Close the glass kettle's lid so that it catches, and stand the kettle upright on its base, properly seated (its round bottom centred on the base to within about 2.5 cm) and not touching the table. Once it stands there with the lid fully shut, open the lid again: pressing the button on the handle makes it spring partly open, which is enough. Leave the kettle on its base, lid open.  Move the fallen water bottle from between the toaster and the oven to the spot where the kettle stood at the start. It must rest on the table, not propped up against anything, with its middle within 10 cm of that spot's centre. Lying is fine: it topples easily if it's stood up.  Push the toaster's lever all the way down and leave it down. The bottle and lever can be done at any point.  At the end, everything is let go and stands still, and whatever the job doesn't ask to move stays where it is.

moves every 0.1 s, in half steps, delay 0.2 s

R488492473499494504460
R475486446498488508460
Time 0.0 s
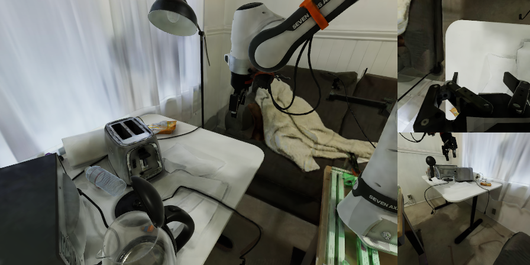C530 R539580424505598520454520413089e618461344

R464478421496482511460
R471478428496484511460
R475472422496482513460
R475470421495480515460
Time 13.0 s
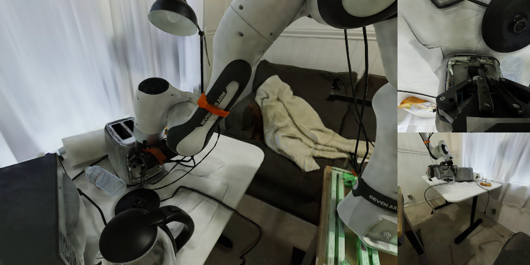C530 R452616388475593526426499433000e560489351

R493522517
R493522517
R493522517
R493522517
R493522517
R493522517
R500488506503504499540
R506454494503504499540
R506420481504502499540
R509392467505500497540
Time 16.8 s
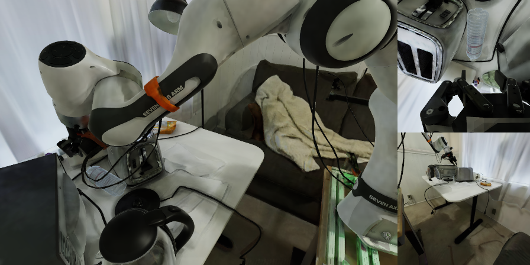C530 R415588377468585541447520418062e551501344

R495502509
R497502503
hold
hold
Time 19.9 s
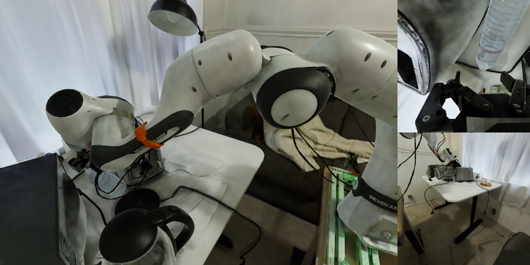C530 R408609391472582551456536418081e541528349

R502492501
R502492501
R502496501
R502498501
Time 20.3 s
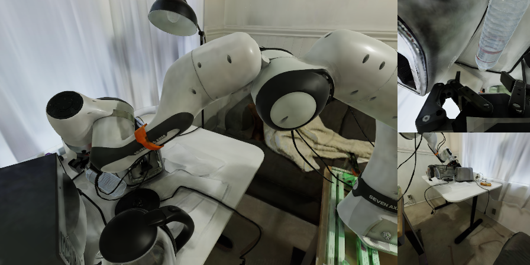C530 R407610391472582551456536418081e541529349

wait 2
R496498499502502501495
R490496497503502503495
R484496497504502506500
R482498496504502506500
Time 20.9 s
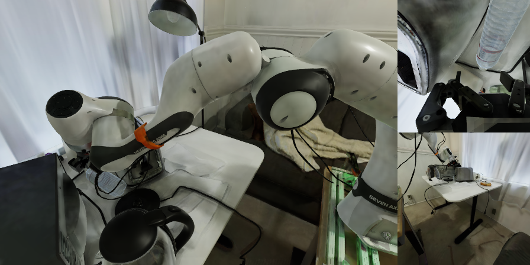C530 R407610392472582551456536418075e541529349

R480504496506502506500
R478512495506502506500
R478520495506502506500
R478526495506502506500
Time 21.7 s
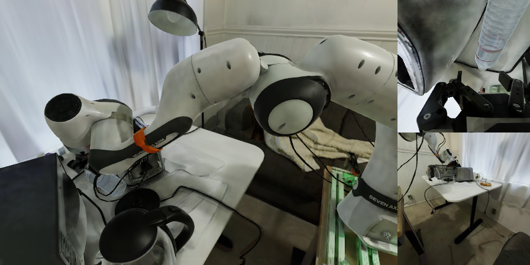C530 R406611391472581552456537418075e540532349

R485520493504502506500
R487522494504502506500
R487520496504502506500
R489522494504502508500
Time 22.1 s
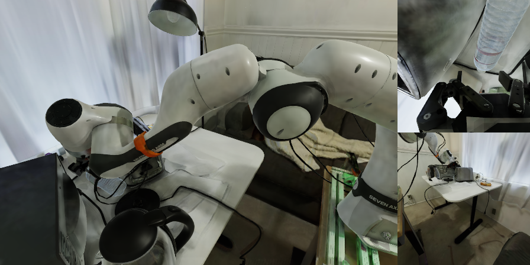C530 R406614391472581552456537418075e540534348

R487522494504502508500
R487524494504502508500
R487522494504502508500
R487522494506502508500
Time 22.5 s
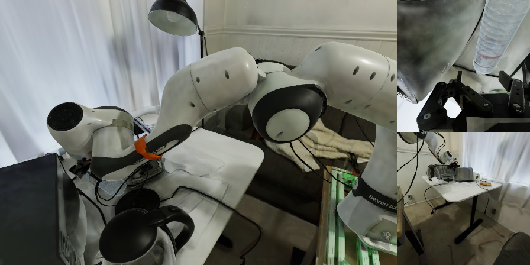C530 R406616391473581552455537419075e540535348

R485524495506500508500
R485526493506500508500
R483522493503500509500
R483522493503500509500
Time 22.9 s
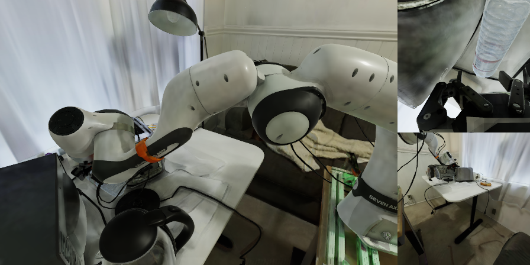C530 R407618391474581553455538419075e540536348

R483522494503500509500
R483524494503500509500
R483522494503500509500
R483524494503500509500
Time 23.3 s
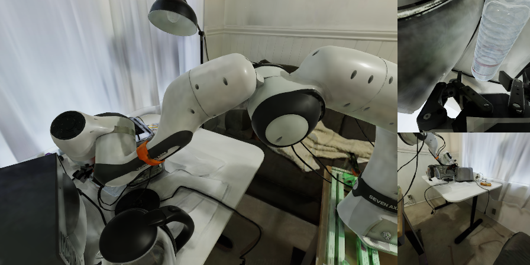C530 R408621391474581553455538419075e540537348

R483524494503500509500
R482526492505498510500
R481522494505498510500
R482524492505498510500
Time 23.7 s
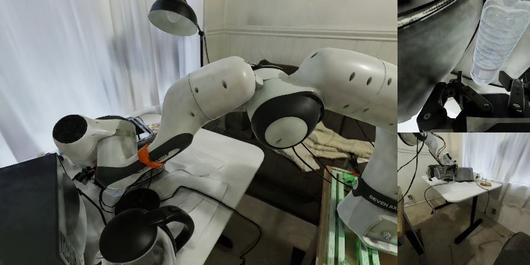C530 R408623391474581552455538419075e540538348

R483524493503500509500
R483526493503500509500
R483522493503500509500
R481522494503500509500
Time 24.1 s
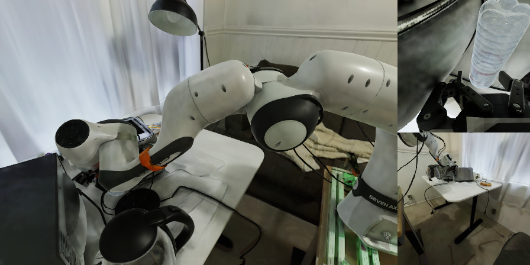C530 R409626391474581553455538419075e540540348

R481524494503498509500
R481526494503498509500
R481524494503500509500
R481524494503500509500
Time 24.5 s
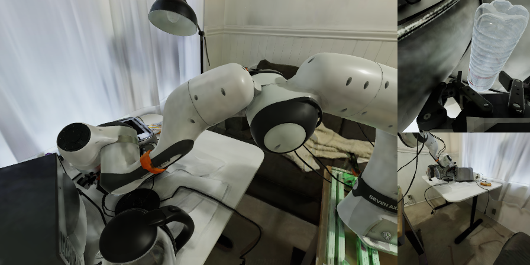C530 R409628391474581553455538419075e540541348

R481524494503500509500
R483526494503500509500
R483524494503500509500
R483518494503500509500
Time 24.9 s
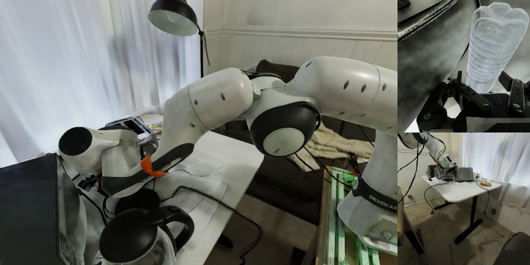C530 R409631390474581553455538419075e540543348

R481512494503500509500
R480510496503500509500
R480508496503500509500
R483508494503500509500
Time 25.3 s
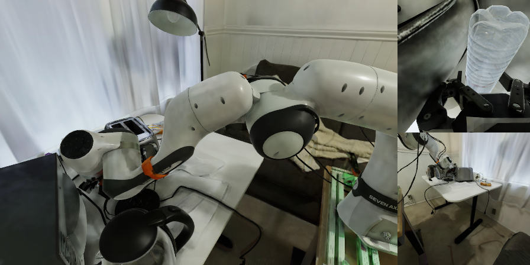C530 R409632390474581553455538419075e540545348

R485508495502498507500
R489506494503498505500
R492502498
hold
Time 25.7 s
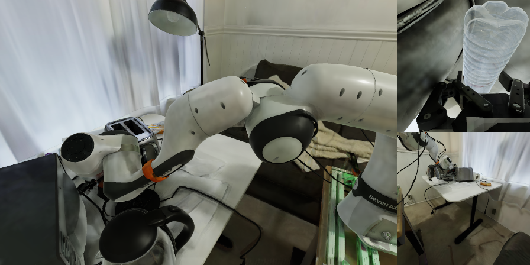C530 R407633390471580553454537420075e540547348

hold
hold
hold
hold
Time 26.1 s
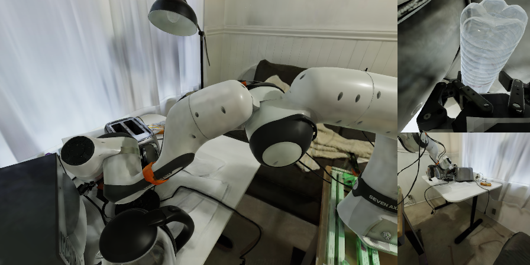C530 R406633390470579554454538420075e540549348

R504500501
R504500501
R504500501
R504502501
R504502501
R504502501
R504502501
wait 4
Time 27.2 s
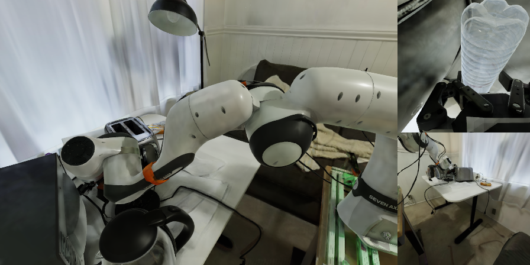C530 R407634390470579554454538420075e540549348

hold
R501496498
R501496498500500500460
R501496498500500500460
R501498498500500500460
R501500498498500499460
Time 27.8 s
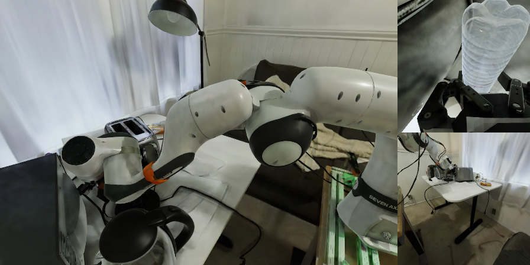C530 R407633390470579554454538420068e540548348

R501502496500500500460
R501502496500500500460
R501500496500500500460
hold
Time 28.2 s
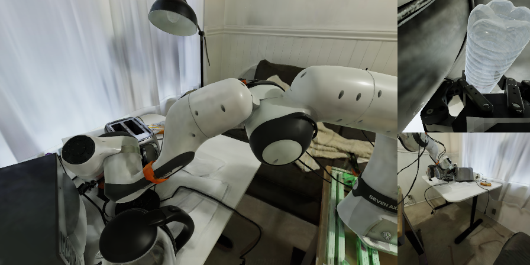C530 R407633390470579554454538420061e540548348

hold
hold
hold
R496478501
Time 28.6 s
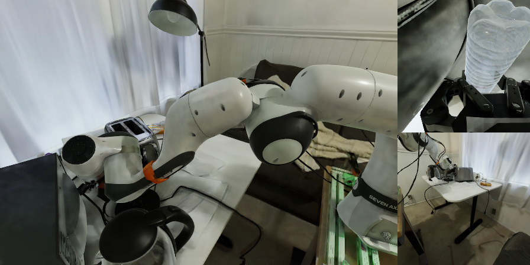C530 R407633390470579554454538420061e540547348

R493456502
R492432506
R492418506
R494404506
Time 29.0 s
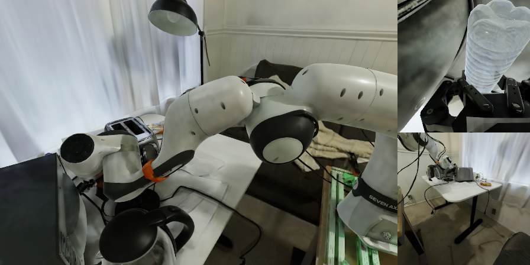C530 R406630390469578554453537420061e540546348

R498398508500500494490
R499388508499500491490
R499382508499498491490
R502372507499498491490
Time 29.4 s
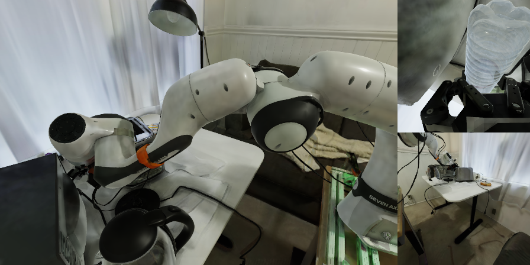C530 R403614391468577555452536420061e540537348

R506364508496498492490
R511358510494498492490
R516356509494496492490
R539376521490492491490
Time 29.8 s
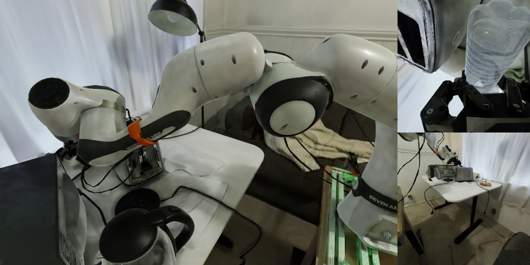C530 R401592392468576556451538421061e541528347

R544422520490490491490
R570436531486486491490
R583464535485482493490
R598482540483478494490
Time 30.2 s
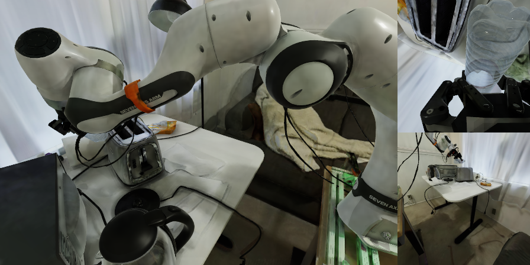C530 R404575394467577555453537420061e544516348

R609492541483476494490
R591498529487480496490
R592500528487480496490
R590500527487480496490
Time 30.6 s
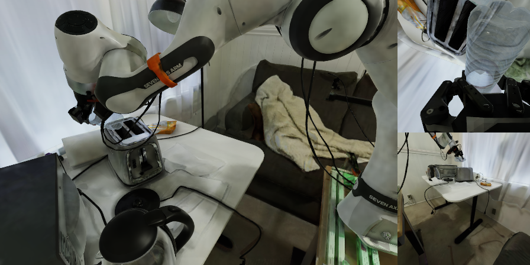C530 R416572402463580547461532414061e554497352

R595500533486478498490
R576496531490482499490
R578494538489482501490
R579492540489482501490
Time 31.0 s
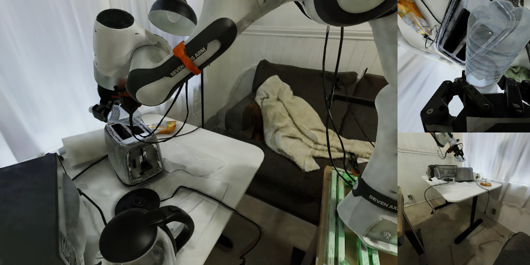C530 R426573405461582541467529410061e562488355

R585492544487480500490
R567490540491484501490
R569486545491484501490
R571486546491482503490
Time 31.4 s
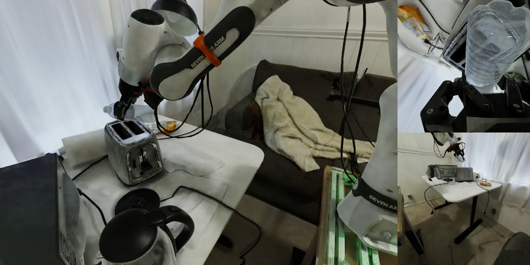C530 R437573409458584534475525406061e570481359

R578488552489480503490
R562486549492484504490
R565484552492484504490
R567484553492484504490
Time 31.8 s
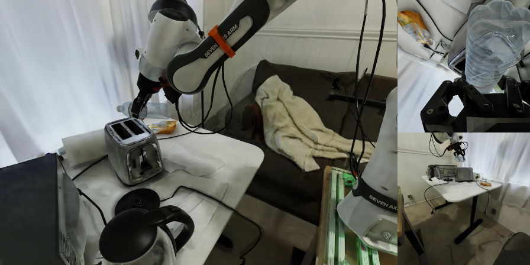C530 R448574413455586525482519403061e578476362

R576484558492482506490
R558482554494486504490
R563482558496484505490
R564482556494484506490
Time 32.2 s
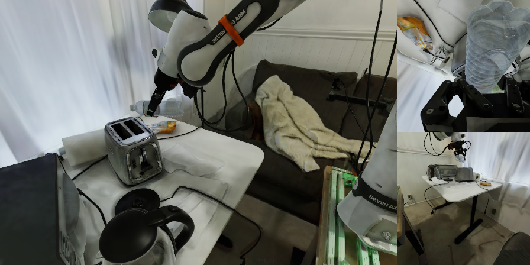C530 R459574418453587517490514402061e585473365

R573482561492482506490
R558480556494486506490
R561480558494486504490
R562480556492484506490
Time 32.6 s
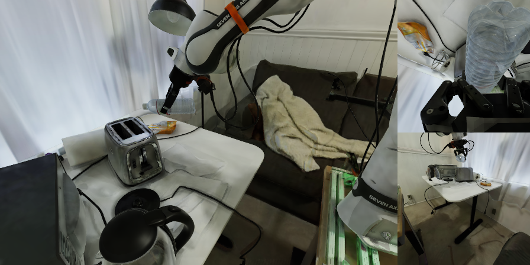C530 R471575424451587510498510401061e592470366

R571480559490482505490
R554476553492486506490
R554482555494486506490
R554490553493484508490
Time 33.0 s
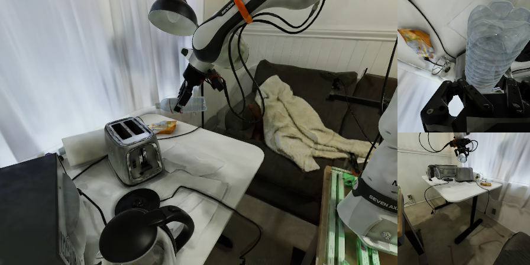C530 R480576429451587504505507400061e596468366

R562498556491484510490
R547492551493488508490
R542502551495490509490
R540510551494490511490
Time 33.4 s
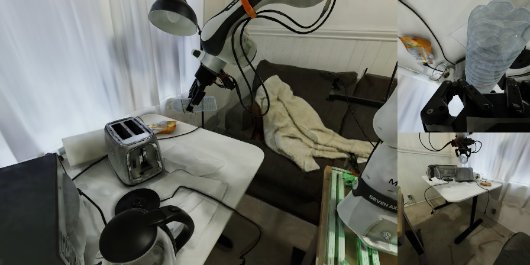C530 R491579434452587497511503401061e599468367

R544522552494488511490
R530516550494490511490
R525528554496494511490
R520538555496494511490
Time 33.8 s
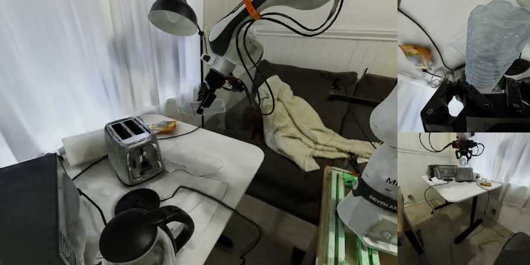C530 R500584437452588493516501401061e601468369

R521552557496496511490
R514540555498498512490
R511546558500500513490
R508554561502500513490
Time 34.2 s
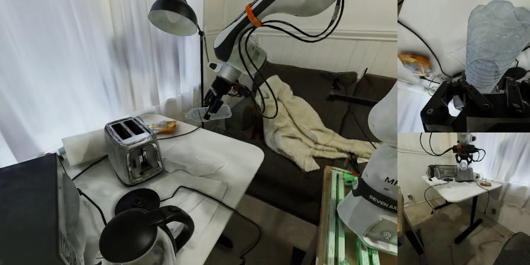C530 R507592439453587489520498402061e601470373

R509566562503502511490
R504552560503502511490
R505556563503502511490
R507560563503502511490
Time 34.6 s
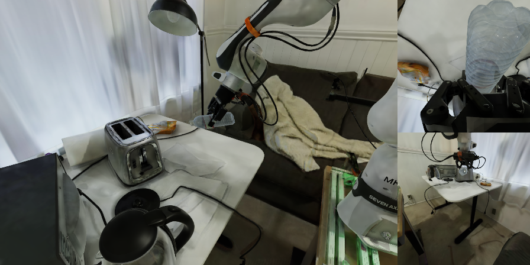C530 R511602441452587488521497402061e601473379

R510568568503504511490
R502552566503504511490
R500558565503504511490
R494558565505504512490
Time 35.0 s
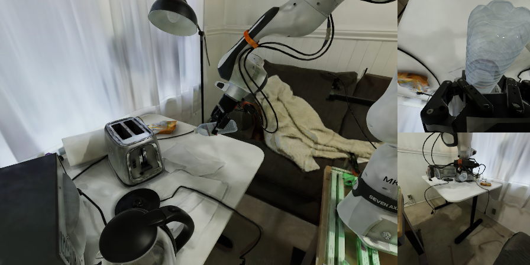C530 R515612442453587487521497402061e601477386

R489554566505504512490
R486552563505504512490
R482544562503504511490
R480536561503506511490
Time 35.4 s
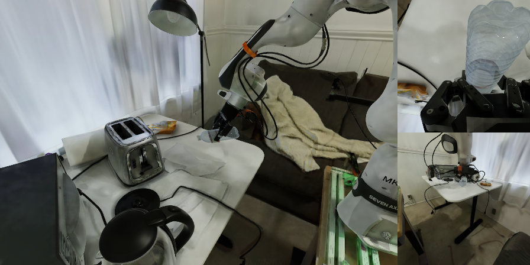C530 R518622443453587487522497402061e601481392

R478526560505506512490
R480520561505506512490
R479518558505506512490
R480516557505506512490
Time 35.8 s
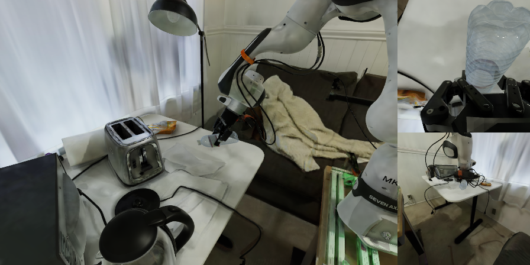C530 R518628443453587486522497402061e600485396

R480516555503506511490
R480516555503506511490
R480514555503506511490
R480510557505506510490
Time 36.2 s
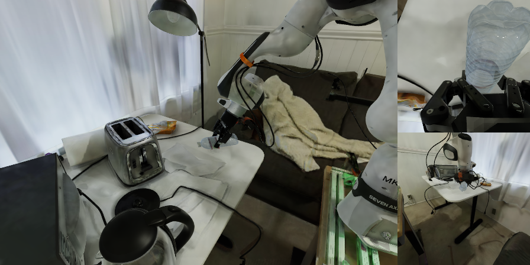C530 R518631444452587487522497402061e600487398

R480506557505506510490
R480502555505506510490
R481498553505504512490
R481498553503504511490
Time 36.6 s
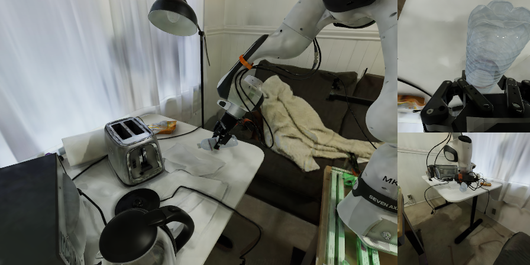C530 R518632444452587487522497402061e600489400

R481498553503506511490
R484498549503506509490
R485498539502504507490
R488496525
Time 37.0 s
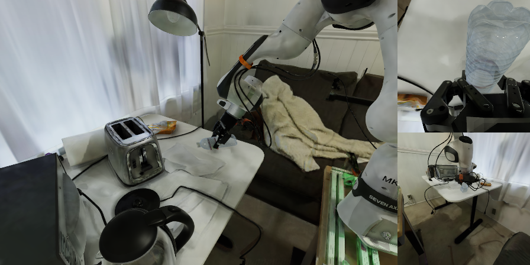C530 R518632447450586488521498402061e600490401

R491496510
R494494498
R500494494
R502496494
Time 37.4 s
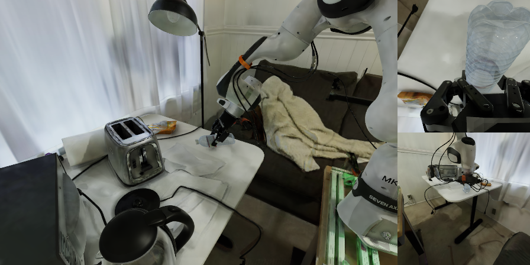C530 R516633451448585489519499402061e600492403

R506496496
R506496496
R506496496
R506496496
R506496496
R506496496
R506496496
R506498496
R506498496
R505500497
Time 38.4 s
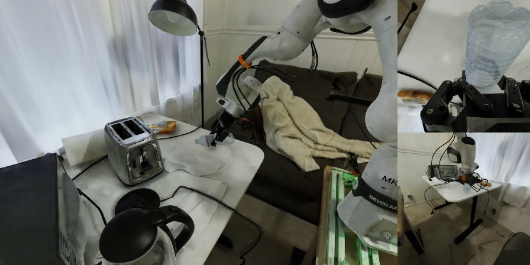C530 R515632451448585489519499402061e600492403

hold
hold
hold
hold
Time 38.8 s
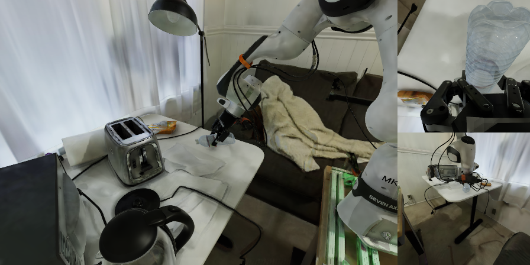C530 R516632451448585489520499402061e600491402

hold
R498502499500500500519
R497502501500500500519
R497500501500500500519
R497500501500500500512
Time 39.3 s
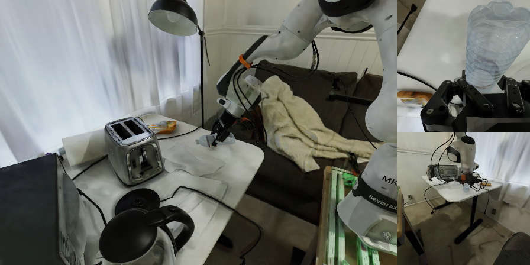C530 R516632450448585489520499402067e600491402

hold
hold
hold
hold
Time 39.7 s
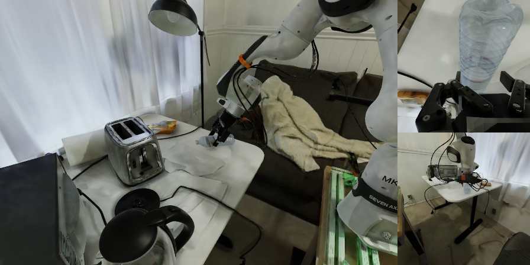C530 R516632450448585489520499402080e600491402

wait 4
R505466504
R513432504
R516400495501500498500
R522378484502500494500
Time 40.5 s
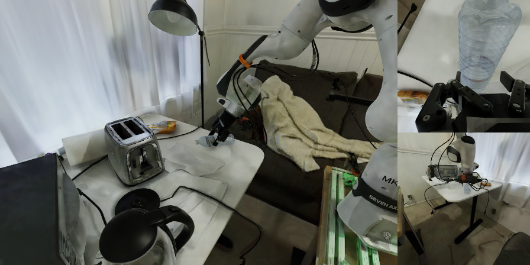C530 R516631451448585489519499402080e600490401

R512384443502498486500
R501396406505498478500
R492424388506498475500
R487444384507498473500
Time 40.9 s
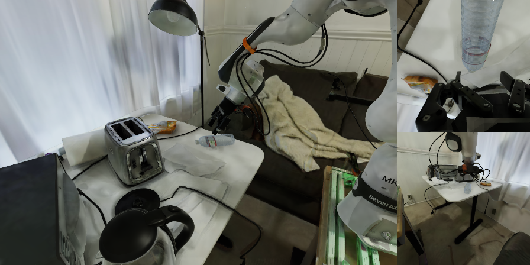C530 R514613449450586490519499402080e601480389

R488458393506500475500
R501476427506500481500
R502478435506500481500
R499478437506500481500
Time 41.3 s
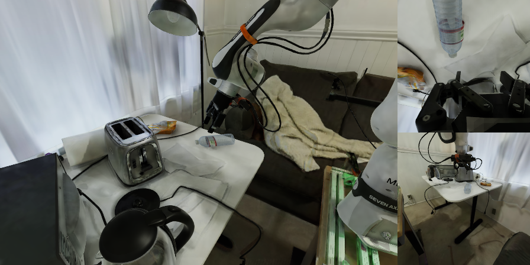C530 R508604432460591491520499402080e598472376

R492474428505500478500
R493478437505500485500
R492476432505500485500
R493476430505498485500
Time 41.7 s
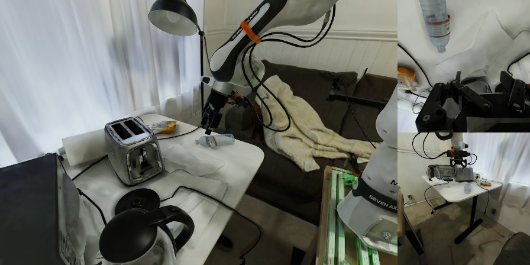C530 R506600424467594492520499402080e597469369

R489474423504498482500
R493480437504498487500
R492480432504496489500
R494480429504496489500
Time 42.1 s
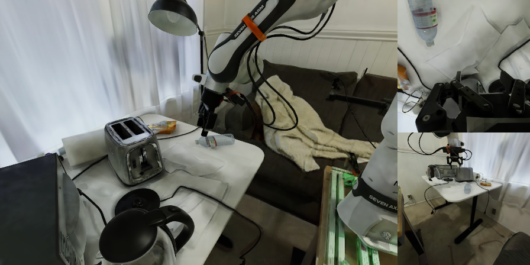C530 R502596412475597494520499402080e598467362

R492478420504494487500
R494484435503494490500
R494484429502492492500
R493486424502492494500
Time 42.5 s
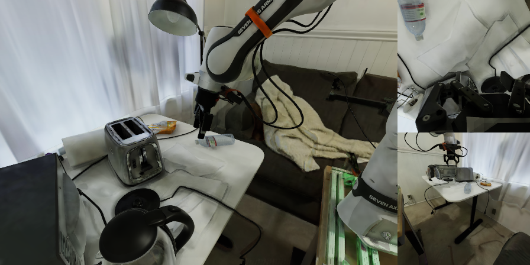C530 R499592403479598494521499402080e598465357

R492486413502490492500
R495490429504492495500
R497490425503490497500
R500490422503488499500
